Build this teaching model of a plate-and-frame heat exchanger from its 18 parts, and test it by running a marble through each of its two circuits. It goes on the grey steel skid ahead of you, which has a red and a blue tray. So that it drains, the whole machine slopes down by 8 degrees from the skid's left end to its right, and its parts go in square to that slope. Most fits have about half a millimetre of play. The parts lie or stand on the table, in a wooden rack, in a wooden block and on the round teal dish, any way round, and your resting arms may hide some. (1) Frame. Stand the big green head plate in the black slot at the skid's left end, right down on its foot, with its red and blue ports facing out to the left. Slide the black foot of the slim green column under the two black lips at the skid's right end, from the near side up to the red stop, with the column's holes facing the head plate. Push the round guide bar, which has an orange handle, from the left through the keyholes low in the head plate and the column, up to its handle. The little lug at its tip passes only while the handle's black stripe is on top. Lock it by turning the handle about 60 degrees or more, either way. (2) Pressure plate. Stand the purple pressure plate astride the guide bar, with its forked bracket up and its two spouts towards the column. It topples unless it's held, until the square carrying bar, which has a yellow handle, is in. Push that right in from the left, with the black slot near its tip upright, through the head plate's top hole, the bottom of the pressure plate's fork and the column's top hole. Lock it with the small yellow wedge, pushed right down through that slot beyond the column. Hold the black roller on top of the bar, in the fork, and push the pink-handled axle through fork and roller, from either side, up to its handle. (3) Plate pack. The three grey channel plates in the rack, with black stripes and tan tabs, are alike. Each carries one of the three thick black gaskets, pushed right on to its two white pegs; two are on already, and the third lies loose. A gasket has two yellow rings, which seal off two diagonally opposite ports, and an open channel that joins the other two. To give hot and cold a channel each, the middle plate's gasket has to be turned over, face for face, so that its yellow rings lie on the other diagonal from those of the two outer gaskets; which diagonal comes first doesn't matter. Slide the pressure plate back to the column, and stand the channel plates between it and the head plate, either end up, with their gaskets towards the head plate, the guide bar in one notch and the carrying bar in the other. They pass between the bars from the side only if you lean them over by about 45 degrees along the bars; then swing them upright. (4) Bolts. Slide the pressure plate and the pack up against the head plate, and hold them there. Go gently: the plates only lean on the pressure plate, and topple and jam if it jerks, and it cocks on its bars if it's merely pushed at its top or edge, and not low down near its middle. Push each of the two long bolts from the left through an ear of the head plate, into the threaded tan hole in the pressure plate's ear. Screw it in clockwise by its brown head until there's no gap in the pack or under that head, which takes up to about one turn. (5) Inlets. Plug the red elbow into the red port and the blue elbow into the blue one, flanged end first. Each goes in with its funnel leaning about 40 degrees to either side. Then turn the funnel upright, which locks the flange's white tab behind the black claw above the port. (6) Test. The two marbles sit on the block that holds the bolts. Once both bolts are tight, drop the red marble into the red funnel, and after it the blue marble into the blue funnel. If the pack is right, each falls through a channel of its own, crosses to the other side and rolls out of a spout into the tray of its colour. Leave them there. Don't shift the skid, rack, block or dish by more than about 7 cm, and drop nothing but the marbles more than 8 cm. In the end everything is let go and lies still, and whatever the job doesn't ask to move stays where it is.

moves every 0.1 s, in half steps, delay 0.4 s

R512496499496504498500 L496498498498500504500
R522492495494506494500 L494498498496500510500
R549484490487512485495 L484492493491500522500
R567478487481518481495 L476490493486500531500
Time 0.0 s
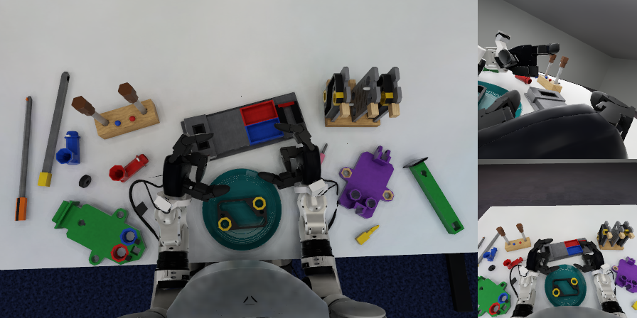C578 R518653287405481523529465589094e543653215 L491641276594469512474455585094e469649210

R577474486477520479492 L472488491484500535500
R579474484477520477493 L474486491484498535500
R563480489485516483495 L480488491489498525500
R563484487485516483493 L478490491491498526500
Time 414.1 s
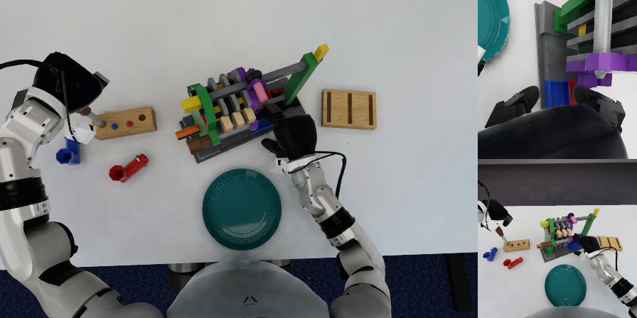C578 R514659300441573534472442576045e559645232 L427629303458590512563520575042e432607239

L500500500500500500505
L500500500500500500505
L500500500500500500505
L498504502500500500505
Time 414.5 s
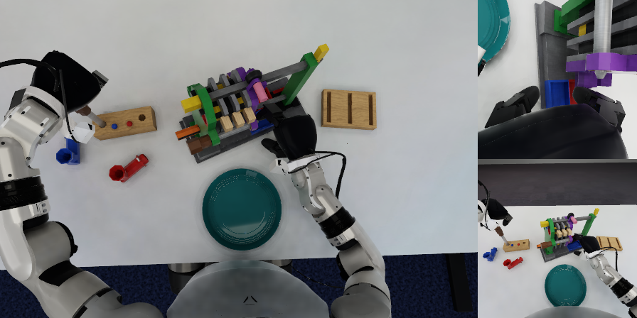C578 R514659300441573534472442576045e559645232 L427629303458590512562519576042e432606239

L494508504500500500505
L488518505500500500505
L488526505498502500505
L494524504496502502505
L494522502496502502505
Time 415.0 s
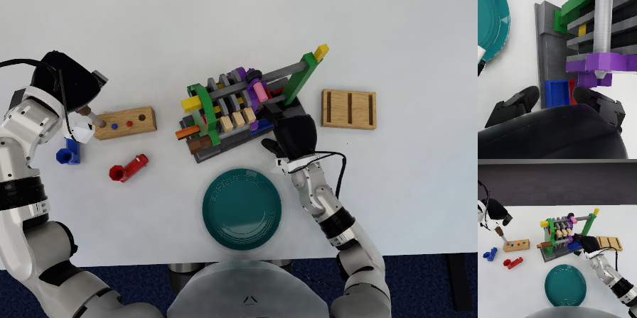C578 R514659300441573534472442576045e559645232 L427629303458590512562519576042e432606240

L496520500498502502505
L496522500498502500505
L498520502498502500505
L494522500
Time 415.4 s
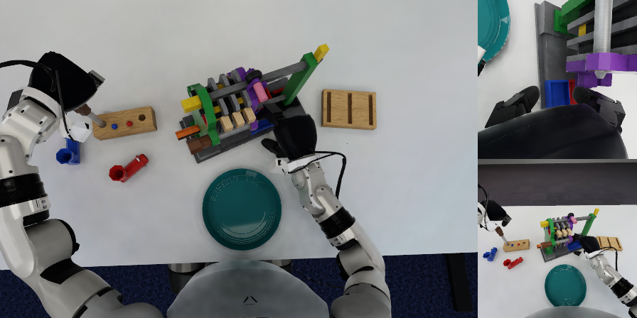C578 R514659300441573534472442576045e559645232 L424631304458590513562518576043e433606240

L496522500
L498516500498502502489
L500512500498502502489
L502510500496500500474
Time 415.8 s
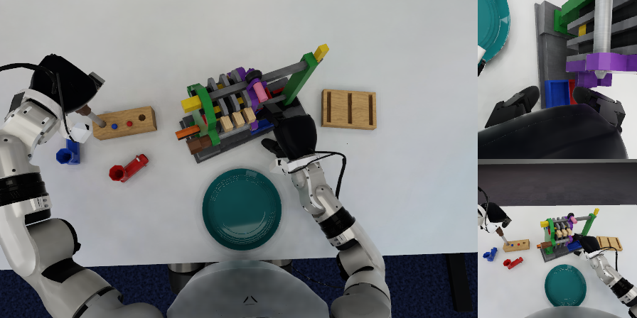C578 R514659300441573534472442576045e559645232 L423634304458590513562518576043e433607241

L502508498496500500476
L502508498498502500484
L502506498498502502492
L502506498498502502492
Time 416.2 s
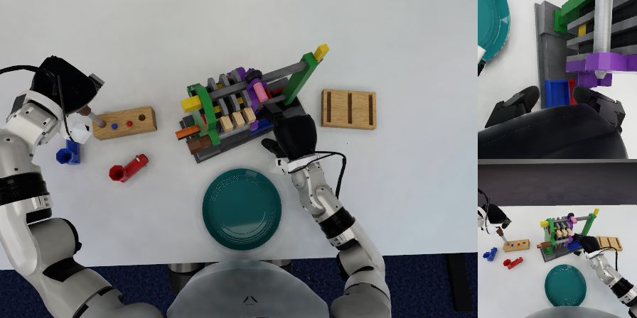C578 R514659300441573534472442576045e559645232 L422635305458590513562518576035e433607241

L502506498498502500493
L500506498498500500485
L500506498
L500506498
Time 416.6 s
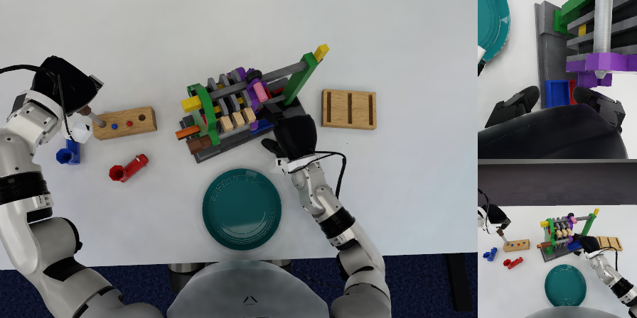C578 R514659300441573534472442576045e559645232 L423635305458590513562518576025e433607241

L500504498
L500504498
L500504498
L500504498
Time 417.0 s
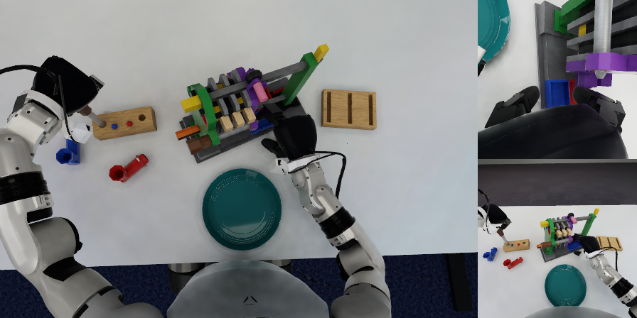C578 R514659300441573534472442576045e559645232 L423635305458590513562518576025e433607241

L500504498
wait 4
L500504498
L502504498
L502504498
hold
hold
hold
L500498498
L500490498
L500476498
L500460500
L498448502
L496440502
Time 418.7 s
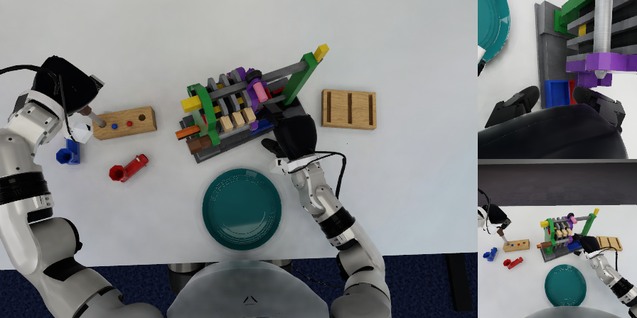C578 R514659300441573534472442576045e559645232 L423635305458590513563519576025e433607241

L496448502
L496458504506498498490
L500470506506500496490
L500476506506500496490
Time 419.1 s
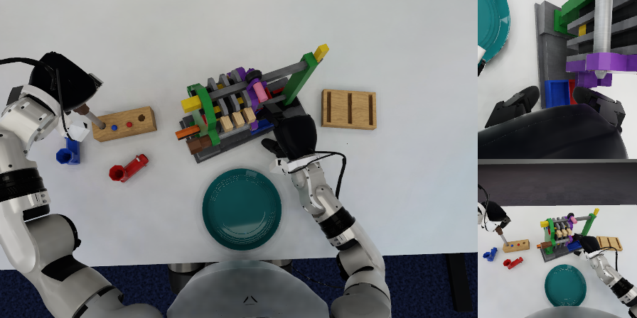C578 R514659300441573534472442576045e559645232 L423631304457590510563522575025e434605242

L500482504506500498490
L502482506508500500490
L502482506508500500490
L500480506508500498490
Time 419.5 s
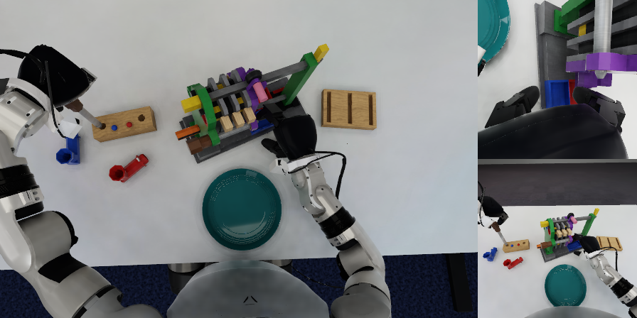C578 R514659300441573534472442576045e559645232 L423627304457590509562522575025e434602243

L500484506506500498490
L500490504
L500496500
hold
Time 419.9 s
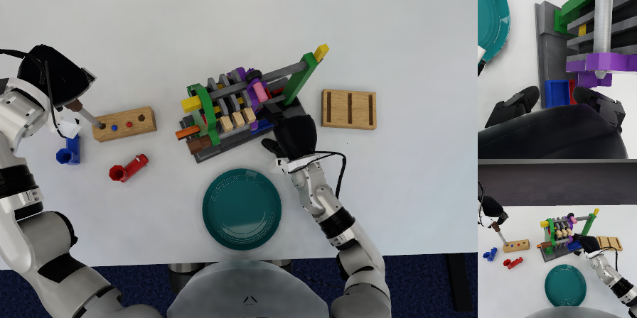C578 R514659300441573534472442576045e559645232 L423627304457590510562522575025e434602243

hold
hold
hold
L500498500502500494490
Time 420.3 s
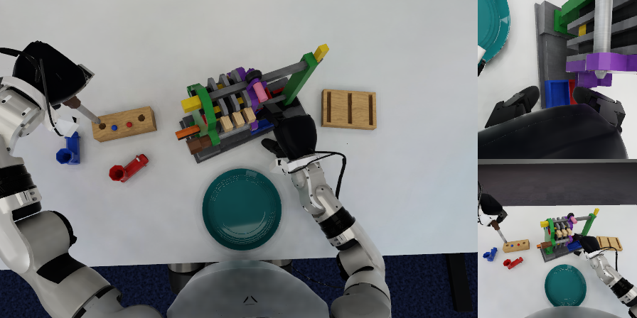C578 R514659300441573534472442576046e559645232 L423625304458590512563519576025e434601243

L500494498506498490490
L502486494513498479490
L506476494517498473490
L510470494522498465490
L512472493524498461490
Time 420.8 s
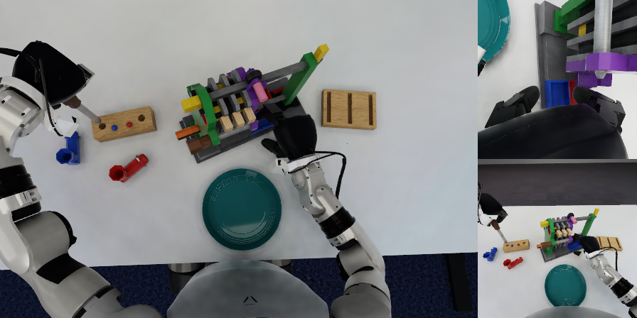C578 R514659300441573534472442576046e559645232 L423625304460591513563517576025e433602242

L514474493524498459490
L518474493524500459490
L518478493522500459490
L518482493520498457490
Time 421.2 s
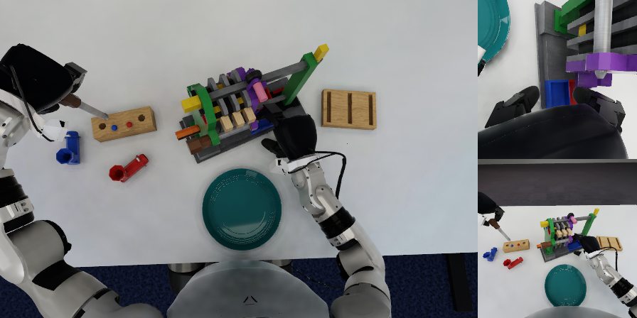C578 R514659300441573534472442576046e559645232 L423622303474594520562500578025e431603239

L522486493518498457490
L524492493518498455490
L528498491516498455490
L528502491516498455490
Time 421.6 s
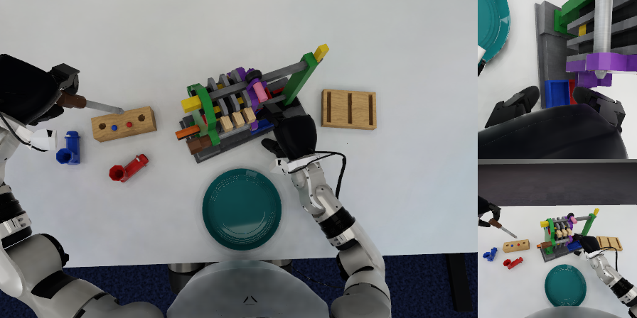C578 R514659300441573534472442576046e559645232 L426621300499595532557474578025e429608233

L528504491516496455490
L528508493516496457490
L528512493518494457490
L528516493518494457490
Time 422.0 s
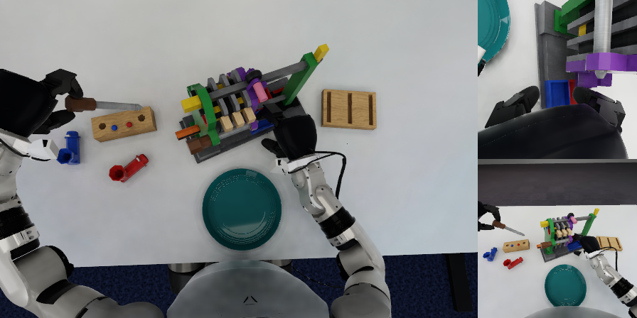C578 R514659300441573534472442576046e559645232 L430623298523589539545455577025e428615229

L526520493518494459490
L522518495516494465490
L518514495513496475490
L514512497511498481490
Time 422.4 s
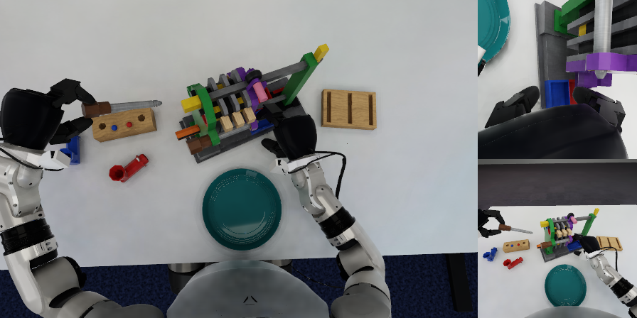C578 R514659300441573534472442576046e559645232 L434626297542578546530441575025e430622225

L512512497511498483490
L512514497511498485490
L510514494509498486490
L508512496506500490490
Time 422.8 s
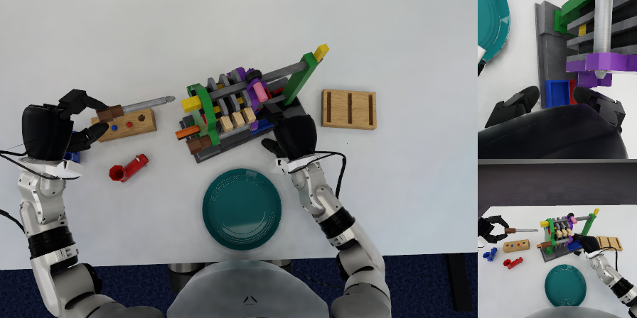C578 R514659300441573534472442576046e559645232 L438631296555564553514430570025e433629222

L508514496506500490490
L508516496507498488490
L508512496504500492490
L504508496
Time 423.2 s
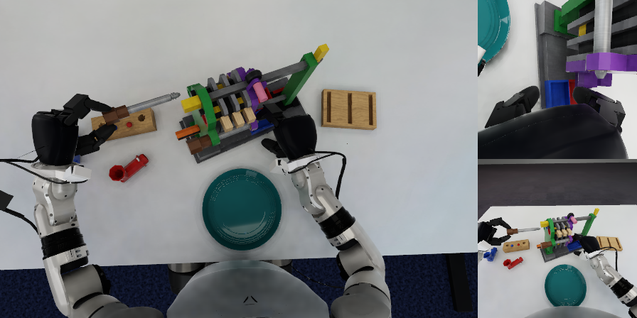C578 R514659300441573534472442576046e559645232 L440632296560555557506425566025e435632221

L502506496
L504504498
L504504498
L504504498
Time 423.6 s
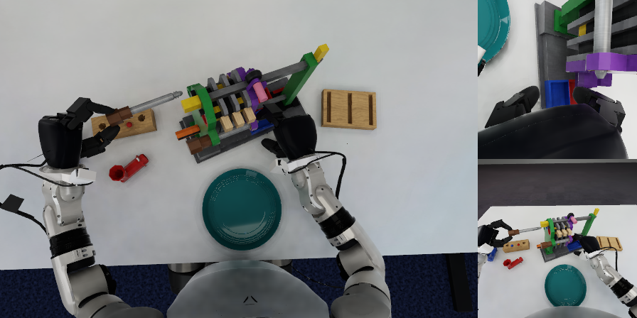C578 R514659300441573534472442576046e559645232 L441634296563550560500423564025e437634221

L502504498
L502502498
hold
hold
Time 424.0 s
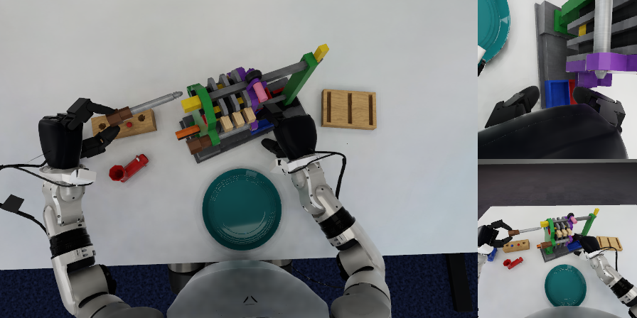C578 R514659300441573534472442576046e559645232 L441634296563550560500423564025e437634221

hold
hold
L504500500
L504500500
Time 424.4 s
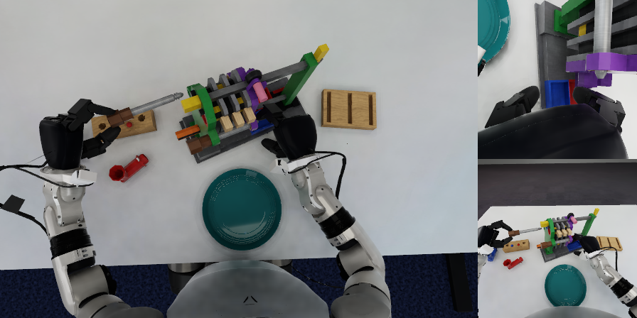C578 R514659300441573534472442576046e559645232 L441635296563550560501423564025e437634221

L506500502500502498490
L508502504
L510502504
L510502504
L512502505504502500490
L514500507508504502490
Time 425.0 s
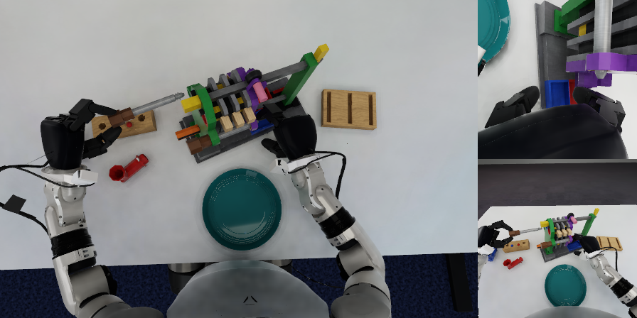C578 R514659300441573534472442576046e559645232 L442635296563550559501423564025e437634221

L514500507518506507490
L512502505525506511490
L512506503533506516490
L512504503537508518490
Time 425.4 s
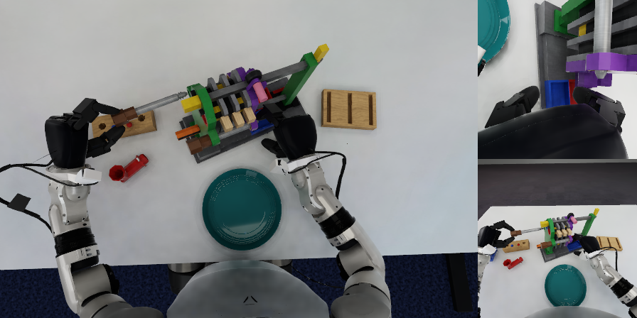C578 R514659300441573534472442576046e559645232 L443635296564549560501422563025e438635222

L512506503537508518490
L512506501535508518490
L510508500523506513490
L512508501512506509490
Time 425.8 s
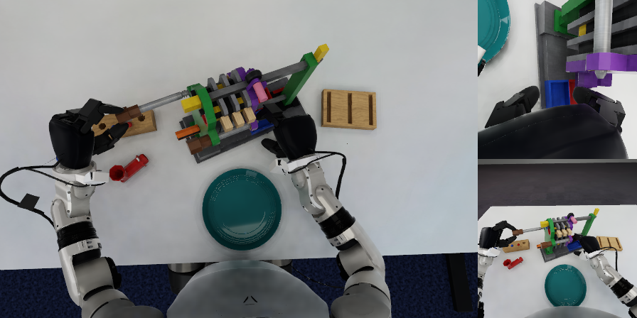C578 R514659300441573534472442576046e559645232 L445635298562541567509411546025e439634226

L514506501490504498490
L510504500474500491490
L506500502465496484490
L504498504463496484490
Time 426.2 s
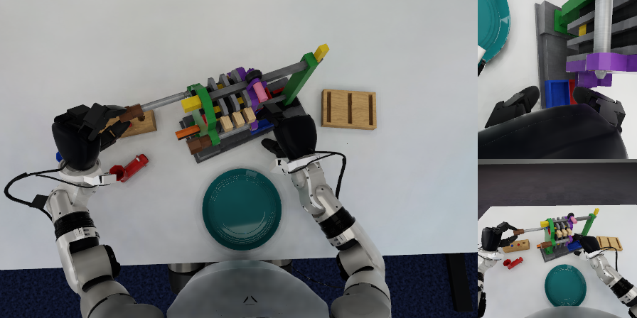C578 R514659300441573534472442576046e559645232 L446635298560534573518406529025e439633229

L504496504461496482490
L504498502461496480490
L504498502459494480490
L506498502459494480490
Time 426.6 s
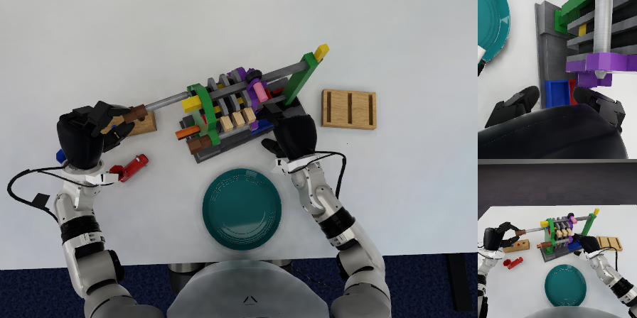C578 R514659300441573534472442576046e559645232 L447636298562540568512410543025e440635227

L506500502459494480490
L504500502461494480490
L504500502461494480490
L502500502459494480490
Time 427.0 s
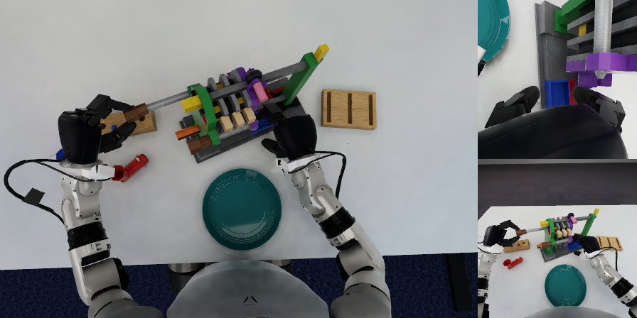C578 R514659300441573534472442576046e559645232 L448636298564549559501423563025e441637224

L504500502459494480490
L504500502459494480490
L504500502461494482490
L504500502461494482490
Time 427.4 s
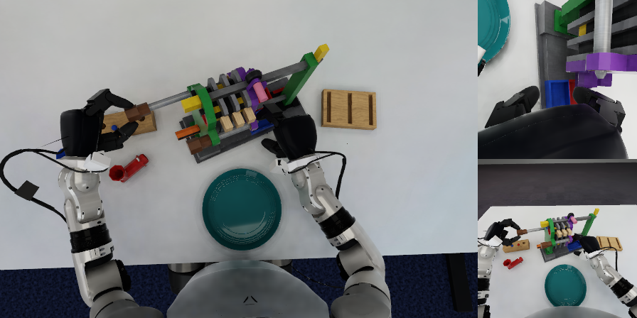C578 R514659300441573534472442576046e559645232 L449636299569555547489443582025e442638223

L506500502461494484490
L504500502463494484490
L504500502473496489490
L504500502480498491490
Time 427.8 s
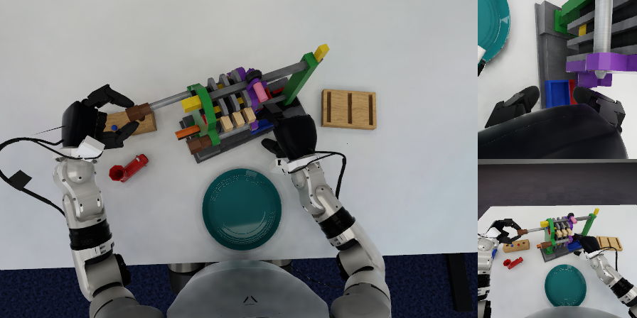C578 R514659300441573534472442576046e559645232 L449636299573557538481464591025e442637226

L502500502488500495490
hold
hold
hold
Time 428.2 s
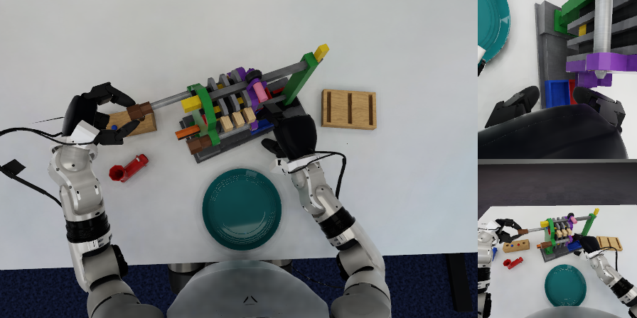C578 R514659300441573534472442576046e559645232 L450636299578556529475485596025e441635230

hold
L504500502496500500490
L506502502492498498490
L510502504486498493490
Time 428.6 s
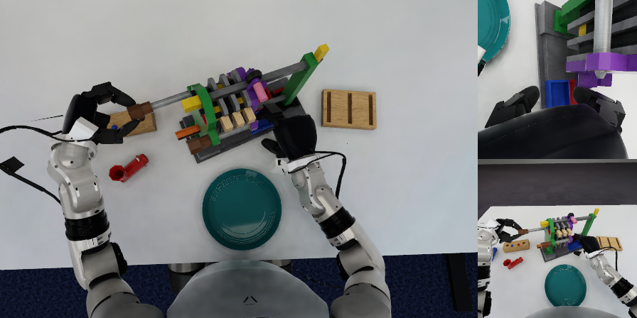C578 R514659300441573534472442576046e559645232 L450636299578556528475488596025e441634231

L514502505480498491490
L510504504482498493490
L510506504480496493490
L512506505480496493490
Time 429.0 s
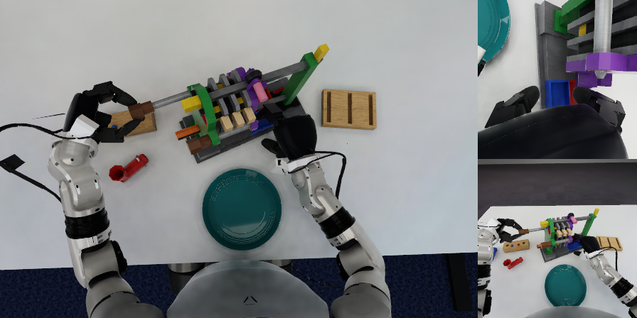C578 R514659300441573534472442576046e559645232 L451636300579555525474492596025e441633232

L512506505480496493490
L512506505480496491490
L514506507478496491490
L512506507478498491490
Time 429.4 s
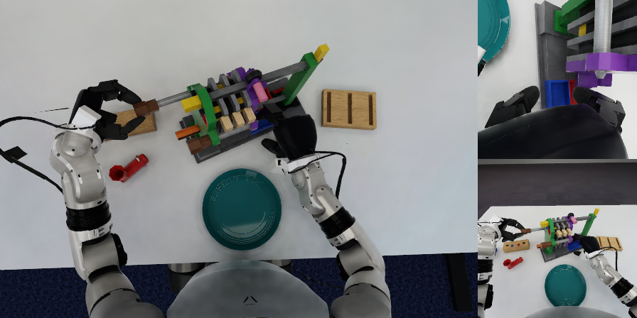C578 R514659300441573534472442576046e559645232 L453636301582554521473503596025e442631235

L514506507478498491490
L514508505478496491490
L514506505480496493490
L514506505478498493490
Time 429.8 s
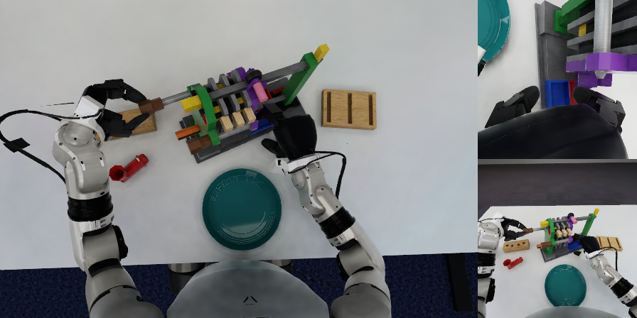C578 R514659300441573534472442576046e559645232 L455636302584551517472516595025e443629239

L516506507478498491490
L514508505480498491490
L514508505480496491490
L518506507478498491490
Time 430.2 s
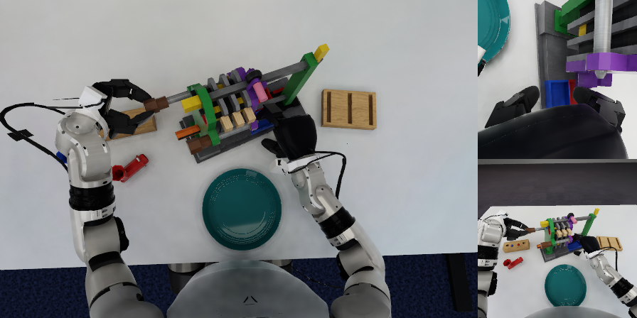C578 R514659300441573534472442576046e559645232 L457637303587548512471529591025e444626243

L518506507480498493490
L516506505480498493490
L516506505480498493490
L516506505482498493490
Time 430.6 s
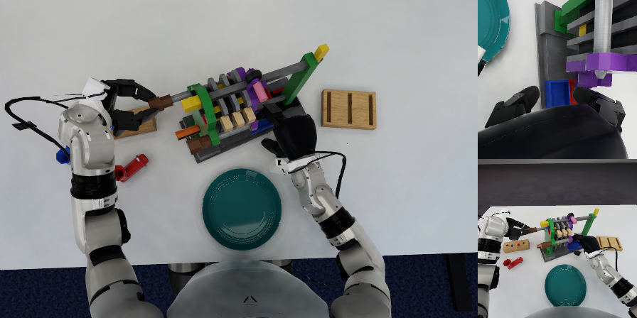C578 R514659300441573534472442576046e559645232 L459637304589545508472541587025e445623246

L516506505484498493490
L518506507484498493490
L516506507486500495490
L516506507486500495490
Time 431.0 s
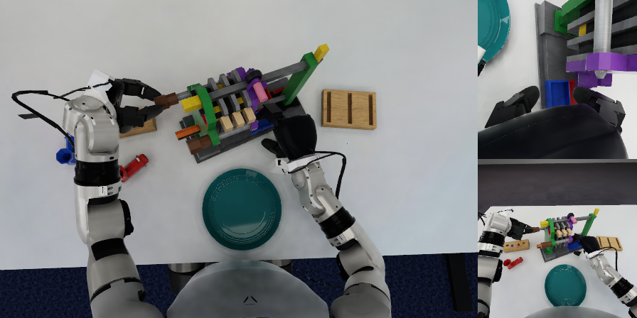C578 R514659300441573534472442576046e559645232 L462638305591541505472552581025e448620250

L518504507486500495490
L516504505488500495490
L512504503490500498490
L510504502492500498490
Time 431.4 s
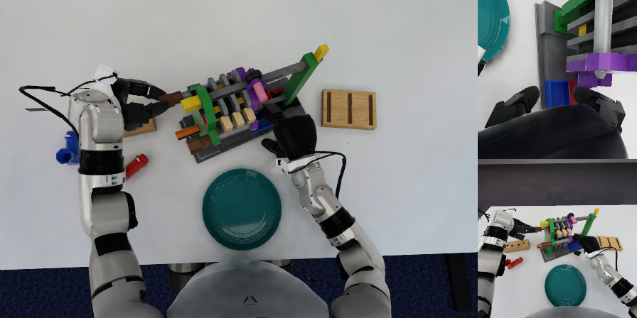C578 R514659300441573534472442576046e559645232 L464638306593537503474560576025e450617252

L508504502
L506502500
L506502500
L506502500
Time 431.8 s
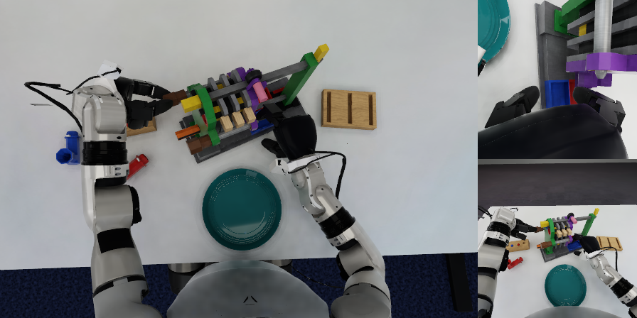C578 R514659300441573534472442576046e559645232 L466638307594534502475566571025e452614254

L506502500
L506502500
L504502500
L504500500
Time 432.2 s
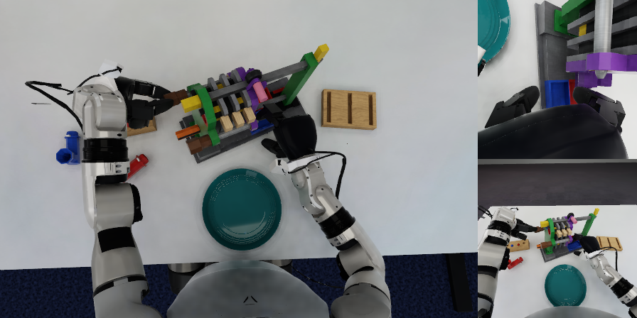C578 R514659300441573534472442576046e559645232 L466638307594533501475567570025e453613255

L500500500
hold
hold
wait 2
L500500500504500502490
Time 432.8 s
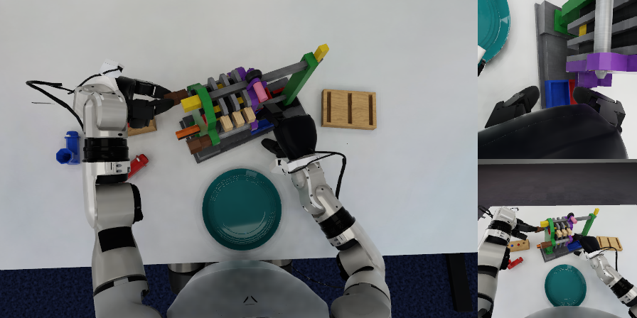C578 R514659300441573534472442576046e559645232 L466638307594534501475567570025e453613255

L502502500510500504490
L504502500522502509490
L506502500529504513490
L506502500535504516490
L506502500539504518490
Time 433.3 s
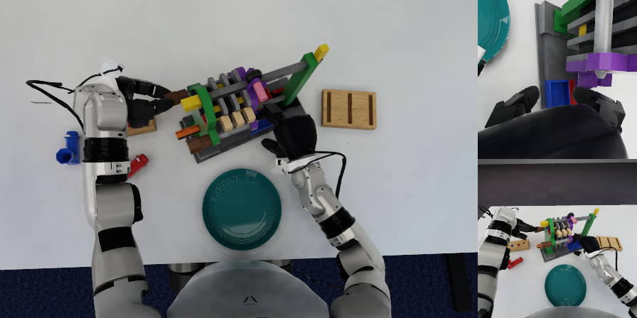C578 R514659300441573534472442576046e559645232 L466638307594535501475566571025e453614255

L504500500541504518490
L504500500541506518490
L504500500539506518490
L502500498539506518490
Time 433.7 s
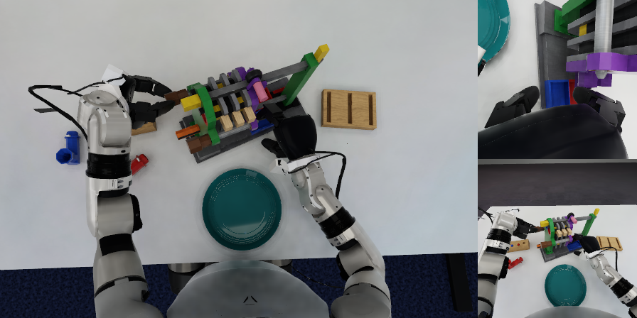C578 R514659300441573534472442576046e559645232 L466639307590542506472549582025e451620251

L502500498539506518490
L504500498541508516490
L504500498541508516490
L504500498541508518490
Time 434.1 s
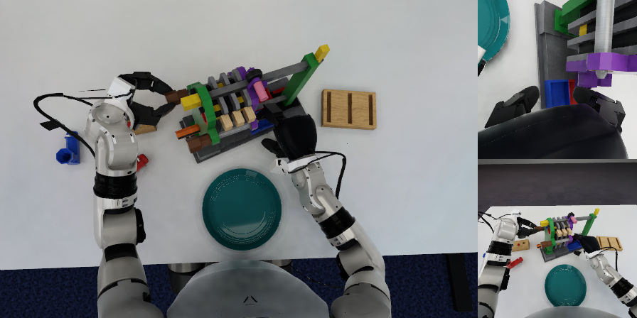C578 R514659300441573534472442576046e559645232 L466639307585550515470524592025e451628246

L504500496539508518490
L502498496539508518490
L504498496539508518490
L504500496539508518490
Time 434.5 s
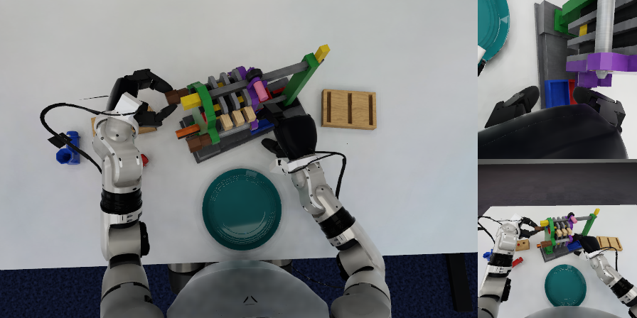C578 R514659300441573534472442576046e559645232 L467639308580555525472496596025e451634240

L504500496541508518490
L504500496541510520490
L504500496541510520490
L502500496541510520490
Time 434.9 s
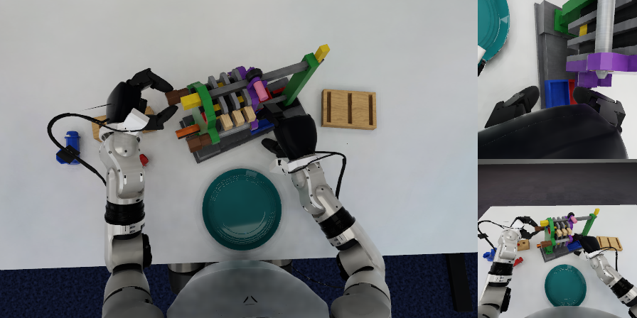C578 R514659300441573534472442576046e559645232 L467639308574556536477470593025e451638235

L502498496541508520490
L502498496541508520490
L500500494541508520490
L500500494541508520490
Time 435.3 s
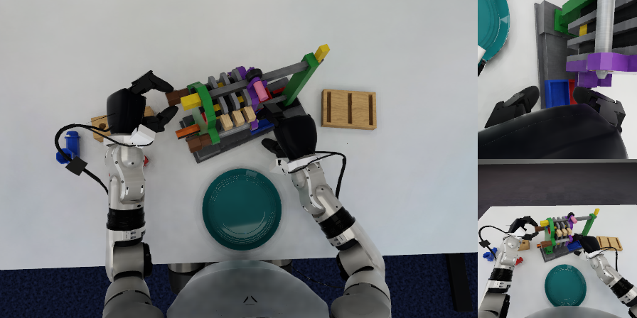C578 R514659300441573534472442576046e559645232 L467639308570554547485446583025e451640231

L502500494541508520490
L502500496539508522490
L502500496539508520490
L502502496537508520490
